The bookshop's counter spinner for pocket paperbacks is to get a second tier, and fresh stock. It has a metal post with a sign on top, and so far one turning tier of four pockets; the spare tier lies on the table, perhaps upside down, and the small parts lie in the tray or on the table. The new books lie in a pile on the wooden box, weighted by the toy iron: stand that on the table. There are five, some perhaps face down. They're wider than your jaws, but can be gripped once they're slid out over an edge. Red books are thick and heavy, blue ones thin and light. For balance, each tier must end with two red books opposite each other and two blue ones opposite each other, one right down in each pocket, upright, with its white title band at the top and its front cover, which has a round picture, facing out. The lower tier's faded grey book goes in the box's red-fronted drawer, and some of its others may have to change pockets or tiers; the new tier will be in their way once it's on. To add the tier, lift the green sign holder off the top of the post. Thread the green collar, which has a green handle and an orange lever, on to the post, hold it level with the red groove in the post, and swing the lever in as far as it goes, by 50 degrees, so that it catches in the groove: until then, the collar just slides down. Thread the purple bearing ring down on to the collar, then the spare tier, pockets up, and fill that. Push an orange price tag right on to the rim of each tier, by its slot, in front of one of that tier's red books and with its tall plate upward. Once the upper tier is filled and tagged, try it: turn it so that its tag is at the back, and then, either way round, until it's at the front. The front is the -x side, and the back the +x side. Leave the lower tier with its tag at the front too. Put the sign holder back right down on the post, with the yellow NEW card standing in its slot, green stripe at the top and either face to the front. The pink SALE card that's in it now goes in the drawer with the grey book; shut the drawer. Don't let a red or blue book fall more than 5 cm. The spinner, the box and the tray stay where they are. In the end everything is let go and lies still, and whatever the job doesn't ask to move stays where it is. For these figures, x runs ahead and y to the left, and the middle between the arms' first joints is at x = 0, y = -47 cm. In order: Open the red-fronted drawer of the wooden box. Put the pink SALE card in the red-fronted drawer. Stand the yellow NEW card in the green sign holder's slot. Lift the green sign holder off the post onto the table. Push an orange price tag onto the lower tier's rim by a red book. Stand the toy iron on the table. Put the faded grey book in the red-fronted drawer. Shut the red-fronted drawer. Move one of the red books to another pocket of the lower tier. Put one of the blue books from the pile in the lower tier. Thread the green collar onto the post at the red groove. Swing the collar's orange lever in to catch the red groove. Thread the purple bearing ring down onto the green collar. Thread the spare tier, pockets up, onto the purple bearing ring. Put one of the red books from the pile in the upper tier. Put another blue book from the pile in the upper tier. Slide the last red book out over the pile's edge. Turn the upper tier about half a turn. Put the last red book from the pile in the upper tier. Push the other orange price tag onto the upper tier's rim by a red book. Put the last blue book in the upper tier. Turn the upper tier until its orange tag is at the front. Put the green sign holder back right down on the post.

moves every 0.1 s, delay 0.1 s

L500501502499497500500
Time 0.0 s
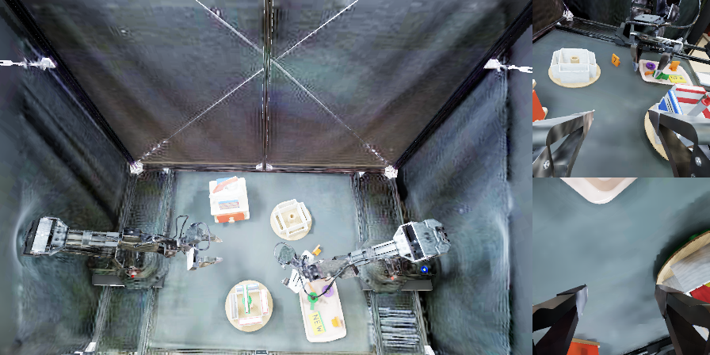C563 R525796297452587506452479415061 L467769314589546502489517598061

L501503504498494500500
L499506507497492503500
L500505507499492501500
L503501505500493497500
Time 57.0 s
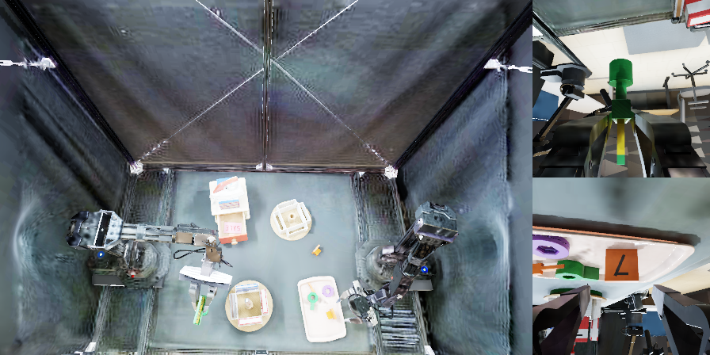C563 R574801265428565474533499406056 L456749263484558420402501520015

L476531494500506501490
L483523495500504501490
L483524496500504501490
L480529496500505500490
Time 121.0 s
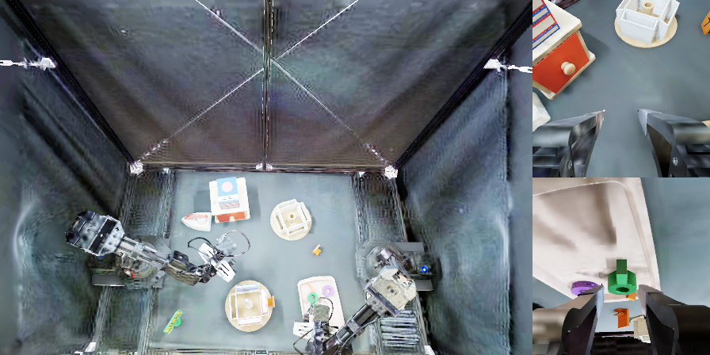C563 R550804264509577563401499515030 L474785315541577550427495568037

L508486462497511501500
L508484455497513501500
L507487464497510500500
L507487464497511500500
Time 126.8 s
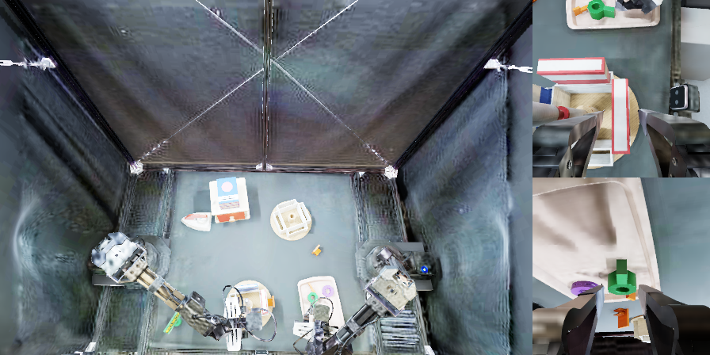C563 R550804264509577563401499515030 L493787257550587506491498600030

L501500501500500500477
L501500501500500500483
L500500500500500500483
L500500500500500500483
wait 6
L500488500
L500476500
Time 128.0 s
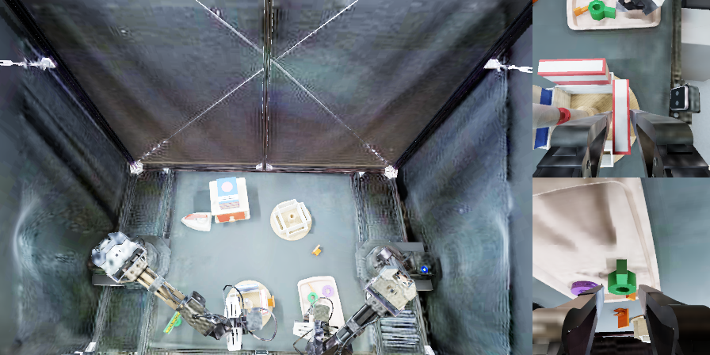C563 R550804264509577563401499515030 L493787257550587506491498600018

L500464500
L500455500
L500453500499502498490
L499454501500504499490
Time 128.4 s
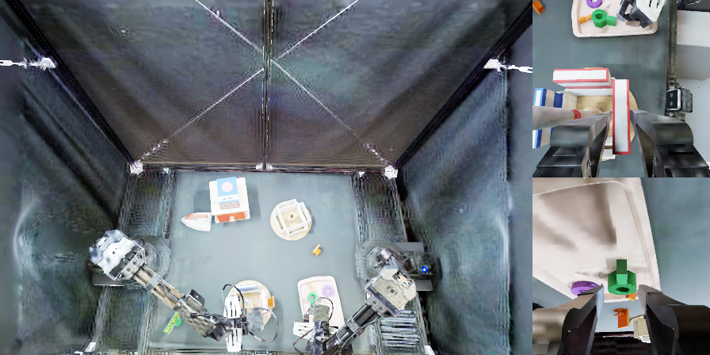C563 R550804264509577563401499515030 L493778257549587507491497600018

L499461501500510499490
L498469501500517500490
L497475501500520501490
L496475501499520501490
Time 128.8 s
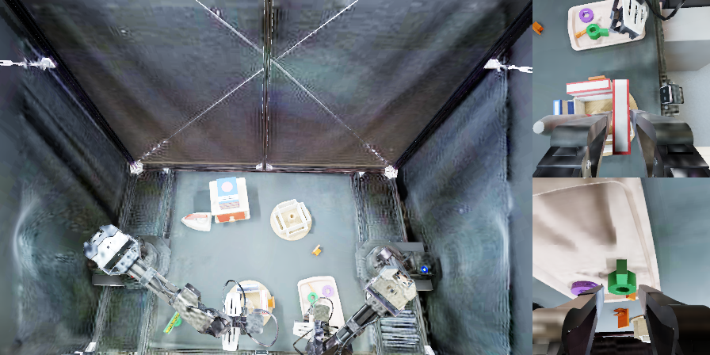C563 R550804264509577563401499515030 L492768258548588501508495600018

L493476501499521500490
L492478503499521500490
L489481504499521501490
L487485506499520502490
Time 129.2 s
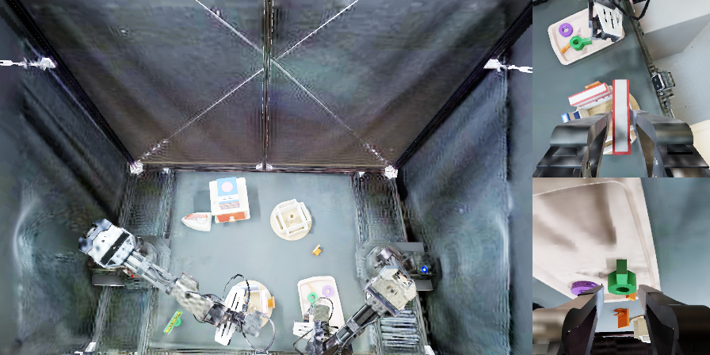C563 R550804264509577563401499515030 L491762259545589489535494594018

L484489506499520502490
L483492507500521502490
L482497507500521503490
L481499507500521503490
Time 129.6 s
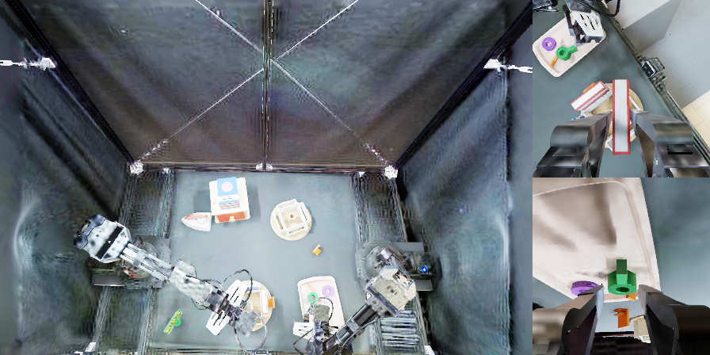C563 R550804264509577563401499515030 L487759261539590479559494581018

L481502507500521504490
L481504506500521504490
L482507506500520504490
L483508505500521503490
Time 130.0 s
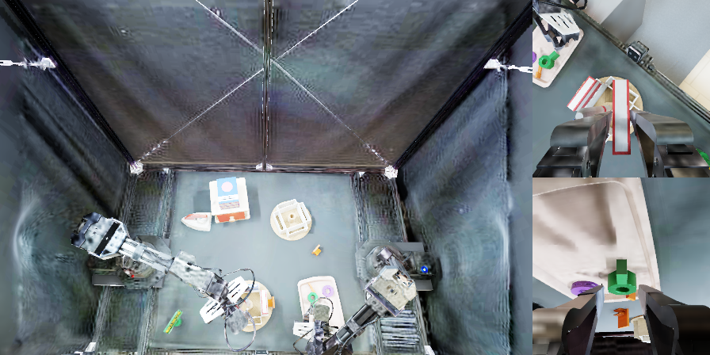C563 R550804264509577563401499515030 L483759264529591472579494561018

L485510504500521503490
L485512503499521504490
L487514501499519504490
L490515500500516504490
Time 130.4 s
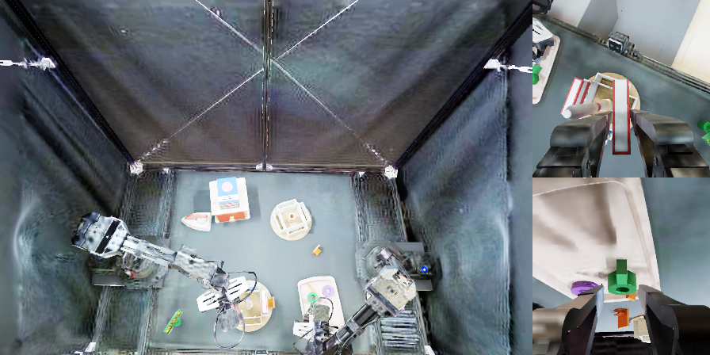C563 R550804264509577563401499515030 L479762267519592467592495538018

L491515499500514504490
L492511498499509504490
L494511497499508504490
L494511497500509504490
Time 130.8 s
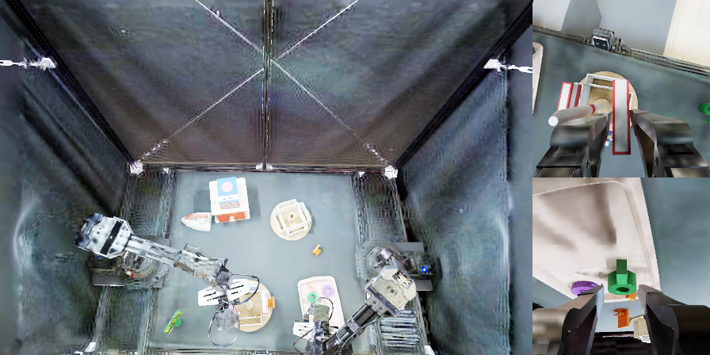C563 R550804264509577563401499515030 L478765267512593465597496523018

L495511497500511503490
L496509497499510503490
L497505497499506502490
L498501496498502501490
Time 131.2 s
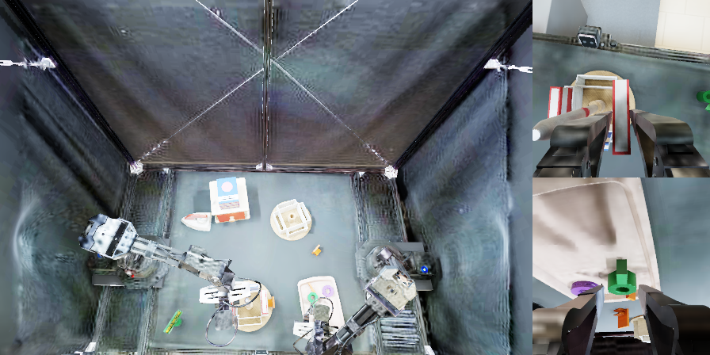C563 R550804264509577563401499515030 L477769268505594466599499511018

L498500495
L498500496
L499499496
L499499496
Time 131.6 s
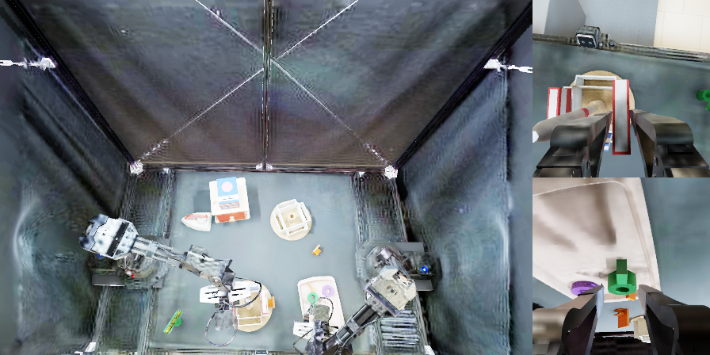C563 R550804264509577563401499515030 L477769268505594465599499511018

L499500497
L499501498
hold
hold
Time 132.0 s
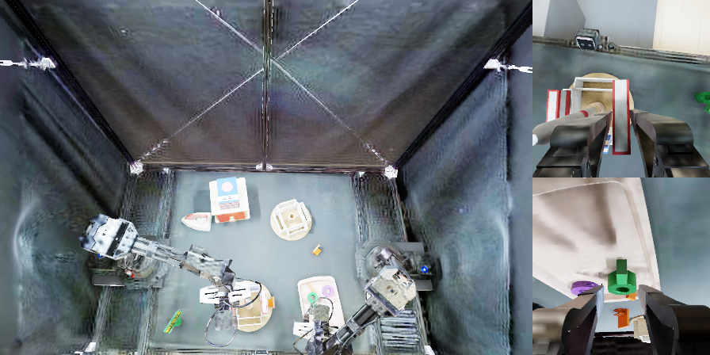C563 R550804264509577563401499515030 L476769267504593464599499510018

hold
L499502501500502501490
L498504503500504501490
L499506503500503501490
L499506502
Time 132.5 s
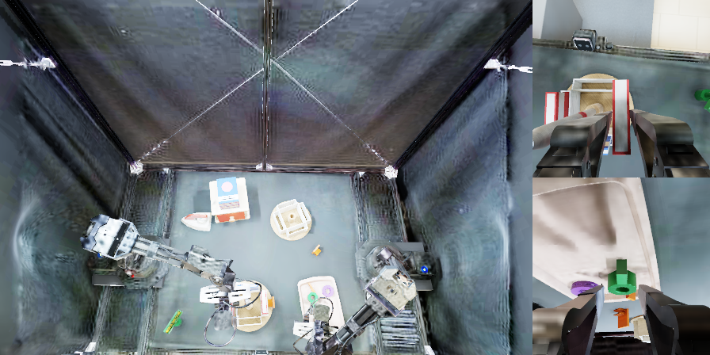C563 R550804264509577563401499515030 L476770267503593464600500508018

L498508502500501500490
L497510501
L497510501
L497510501
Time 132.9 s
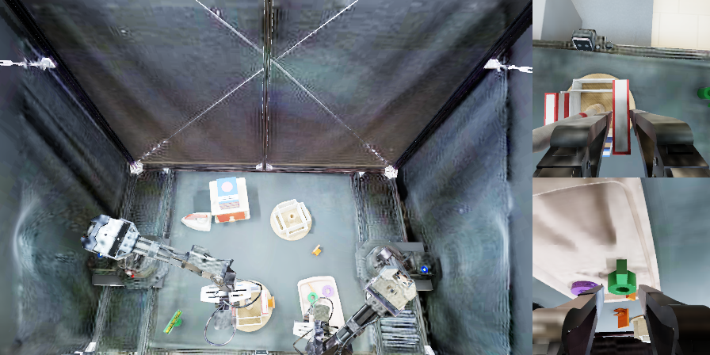C563 R550804264509577563401499515030 L477771267503593463600499506018

L497508501
L497507500
L497506500
L497505499
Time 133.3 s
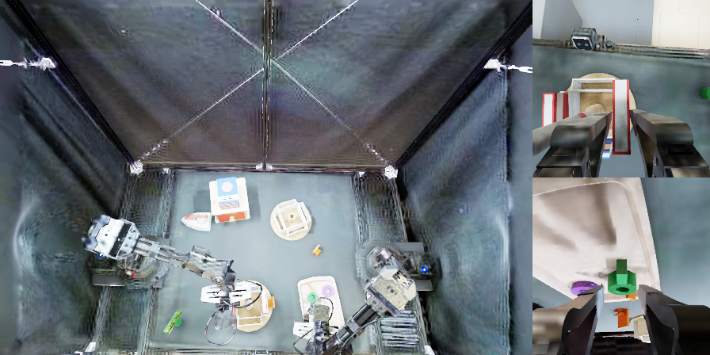C563 R550804264509577563401499515030 L477773267504593463600499506018

L497505499499500502490
L497505499
L497504500498500501490
L497503502
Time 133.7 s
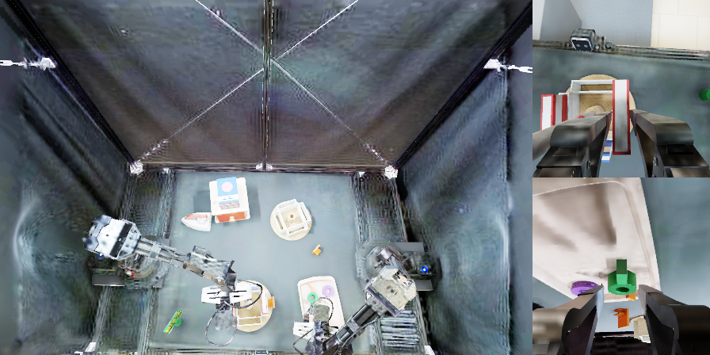C563 R550804264509577563401499515030 L477773266503593462600499505018

L497504504497499501490
L497504505495499500490
L498502507493499500490
L498501508491499500490
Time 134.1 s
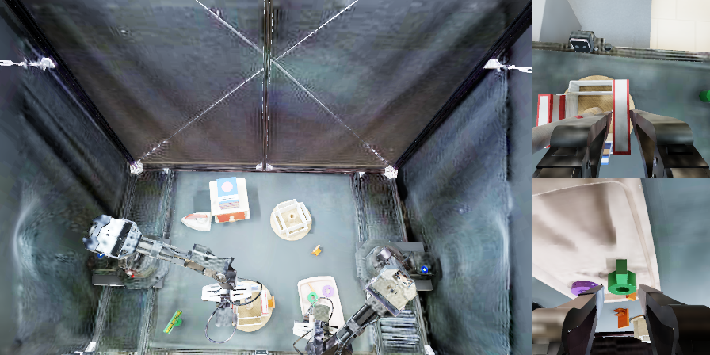C563 R550804264509577563401499515030 L477775267502591458600500505018

L498500508492499500490
L498500506493499499490
L501498504496500499490
L503497501
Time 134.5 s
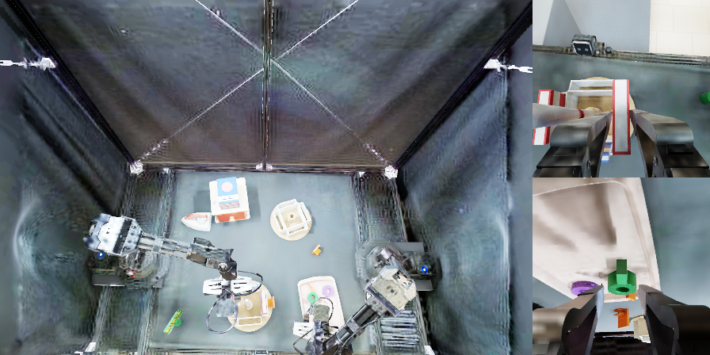C563 R550804264509577563401499515030 L477776270503587451600500506018

L502497500
L501497500
L501498500
L502498500
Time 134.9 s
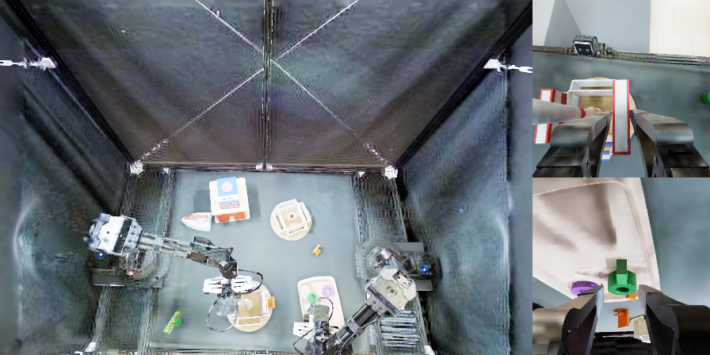C563 R550804264509577563401499515030 L477775270503586450600500506018

L501498500
L501498500
L502498499
L502498500
hold
L500502500
L499505500
L498508499
L497508499
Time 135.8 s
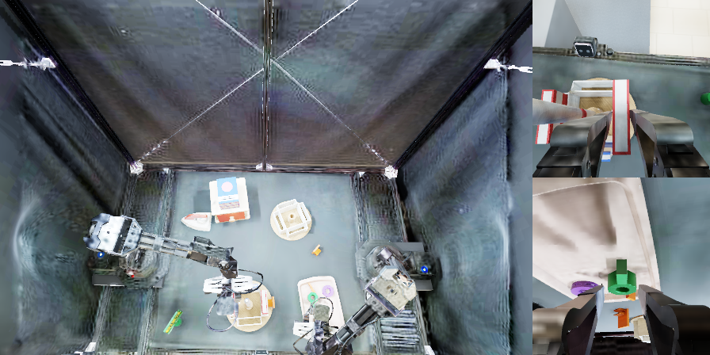C563 R550804264509577563401499515030 L477775270503586449600500506018

L498510501
L498512501
L497511501
L498511500
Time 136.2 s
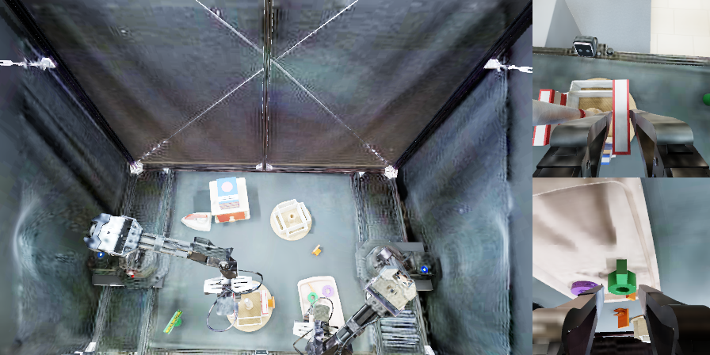C563 R550804264509577563401499515030 L477777270504586449600499506018

L498511500
L498510501
L498507501
L497506500
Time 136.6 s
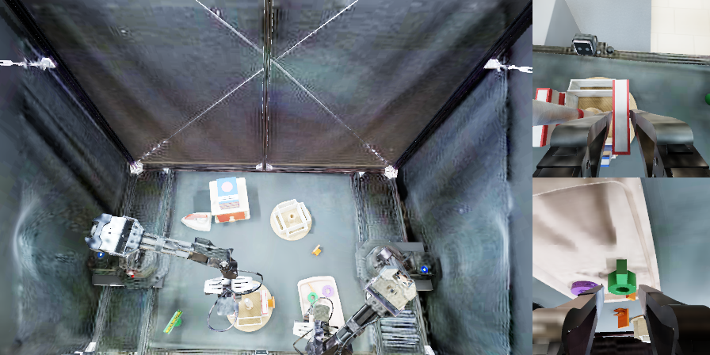C563 R550804264509577563401499515030 L477778270504586449600499506018

L498506501
L498506501
L498506501
L497505500
L498503500
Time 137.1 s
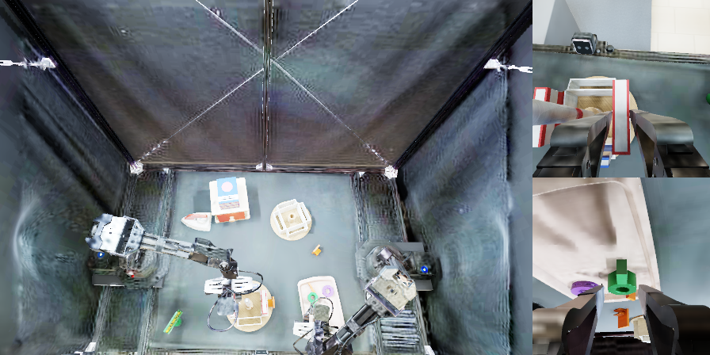C563 R550804264509577563401499515030 L477779270504586449600499506018

L498501500
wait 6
L499510500
L498520501
L500518503500504500490
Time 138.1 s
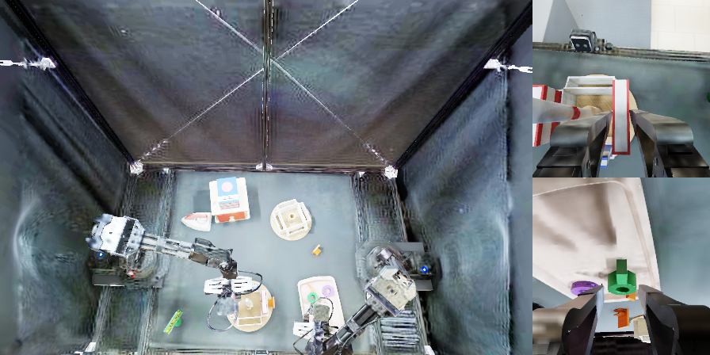C563 R550804264509577563401499515030 L477782270504586450600499506018

L502511504499509500490
L502505508499515500490
L503500510500519500490
L503498511500521500490
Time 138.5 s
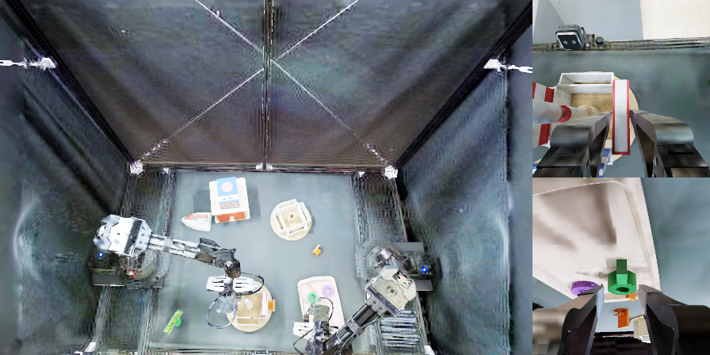C563 R550804264509577563401499515030 L477786272497586449600499492018

L504498512500522500490
L505497512500522500490
L506497512500522501490
L506497511500522500490
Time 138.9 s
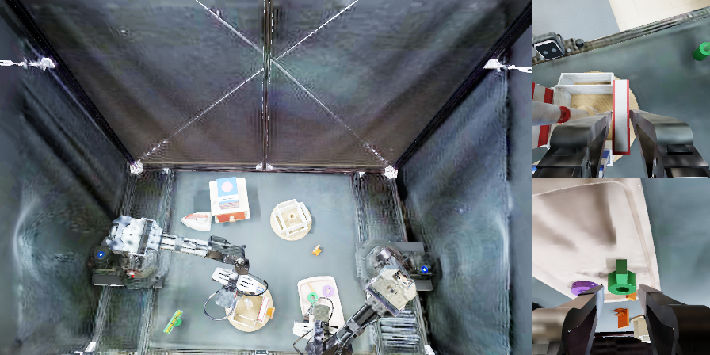C563 R550804264509577563401499515030 L477787275483586452594499465018

L507497510501523500490
L508496510501523500490
L508496509500523500490
L508496508500523500490
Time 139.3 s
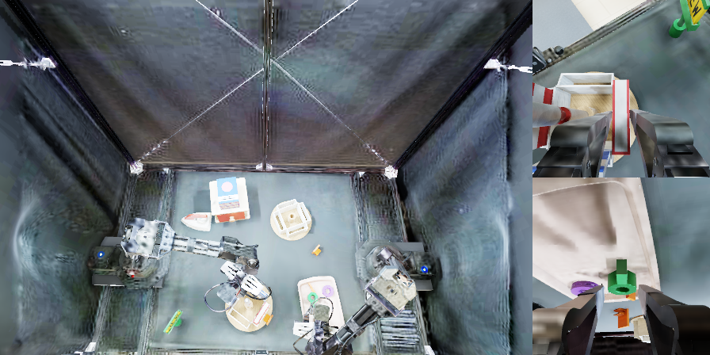C563 R550804264509577563401499515030 L479787279469586459580500440018

L509496509500523500490
L510496508501523499490
L510495507501523499490
L511495506501523499490
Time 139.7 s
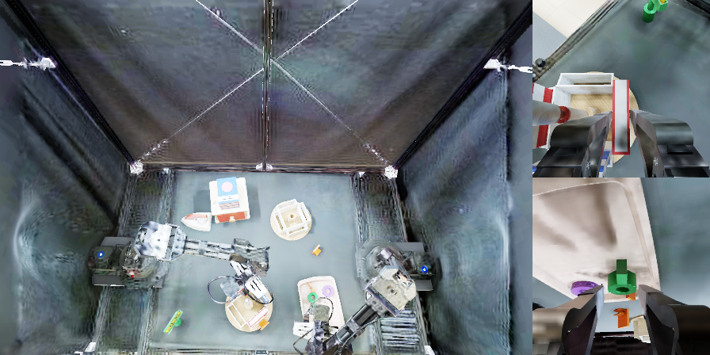C563 R550804264509577563401499515030 L482787282459586469559499420018

L511495506501523499490
L511495506501523499490
L512495505501522499490
L512495504501523499490
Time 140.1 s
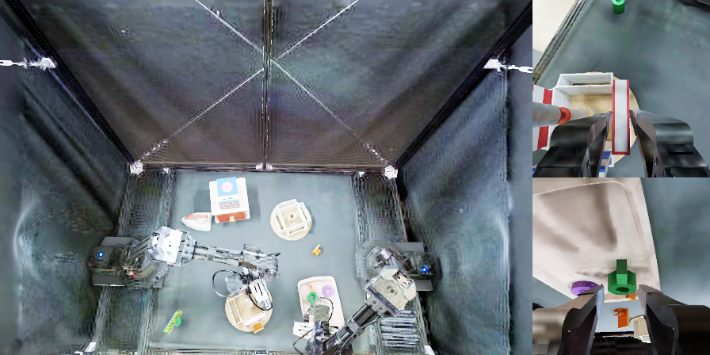C563 R550804264509577563401499515030 L485787284452586482534499406018

L513495503501523499490
L512494502501520499490
L510495501501517499490
L508495501501514499490
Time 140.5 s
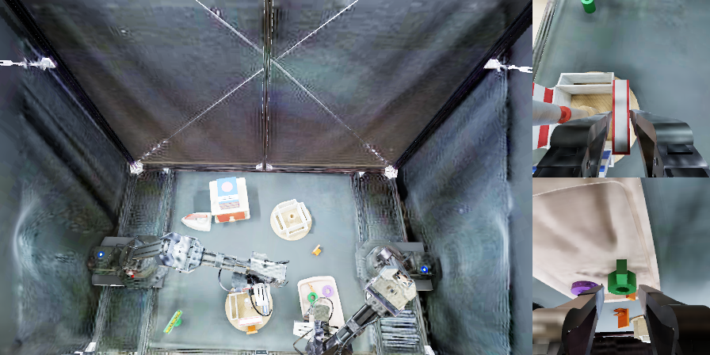C563 R550804264509577563401499515030 L489787284449586495508499400018

L507494501501511499490
L504498501501505499490
L501501501
L501502502
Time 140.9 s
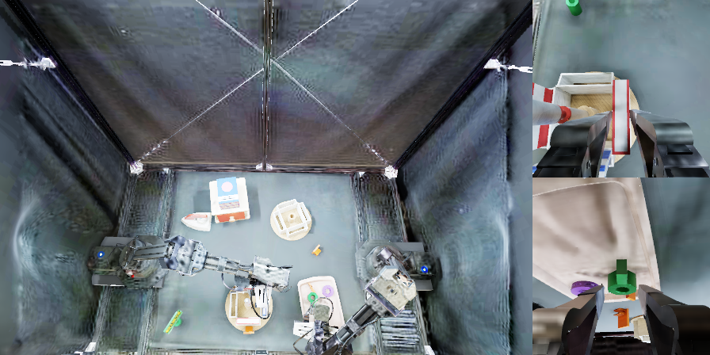C563 R550804264509577563401499515030 L490787285448586500498499400018

L500501502
L501500502
L501500502501499499515
L500501502501499500515
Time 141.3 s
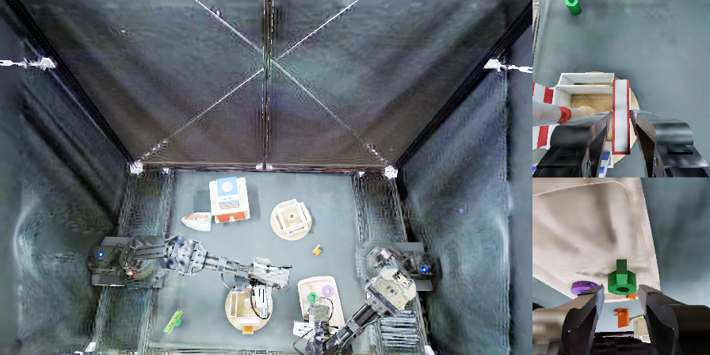C563 R550804264509577563401499515030 L490787285448586500497499400019

L500500502501500499512
L500498502
L500497501
L500497500
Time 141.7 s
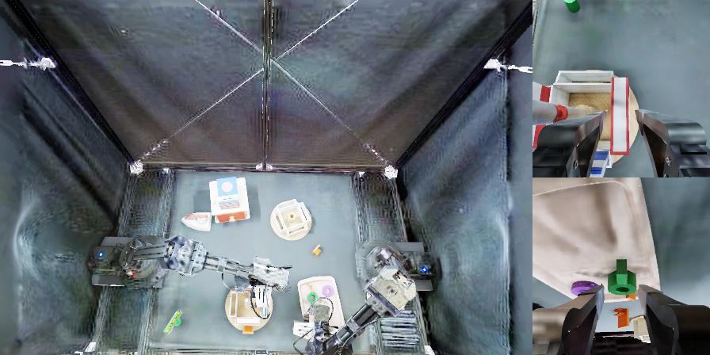C563 R550804264509577563401499515030 L491789285449586501497500400031

L500497500
L500497500
L500497500
L500497500
L500496500
L500497500
L500498500
hold
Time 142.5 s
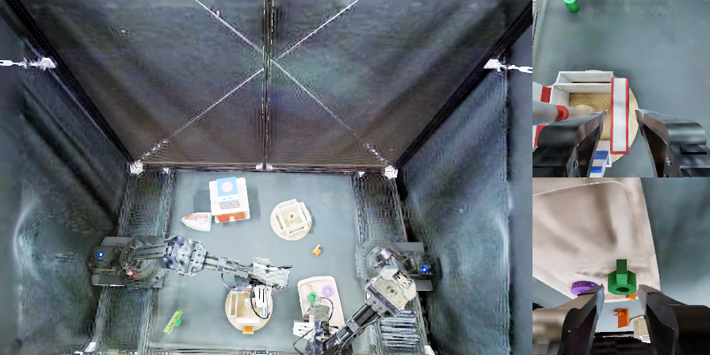C563 R550804264509577563401499515030 L490788285449586501497500400031

hold
L506489499
L513478499
L512465501500498498500
L507460503501496497500
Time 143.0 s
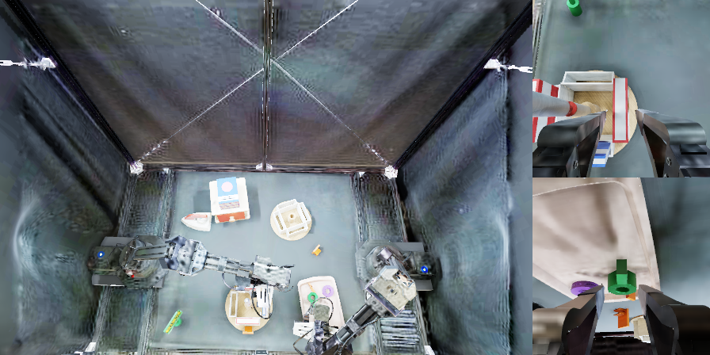C563 R550804264509577563401499515030 L492781285450587501497500400031

L500460519502490494500
L496459533503484491500
L494465542503481491500
L492476543503482493500
